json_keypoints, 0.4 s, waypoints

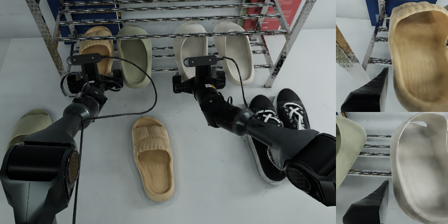R 562 -7 91, 88 7 -46, 8 -100 1, 99. L 569 286 92, 83 10 -55, 12 -99 -1, 99. Camera 4 101 777, 53 -2 -85, -5 -100 0
{"right": {"points": [456.0, -15.7, 145.9, 557.2, 52.1, 90.4, 567.2, -66.2, 91.0]}, "left": {"points": [469.8, 273.8, 158.2, 576.1, 226.5, 91.7, 562.3, 345.1, 92.5]}}

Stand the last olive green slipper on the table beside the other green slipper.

{"right": {"points": [381.6, -42.5, 176.3, 482.9, 25.3, 120.5, 492.6, -93.6, 121.3]}, "left": {"points": [419.0, 257.8, 190.0, 524.3, 209.6, 122.6, 511.9, 328.4, 124.1]}}
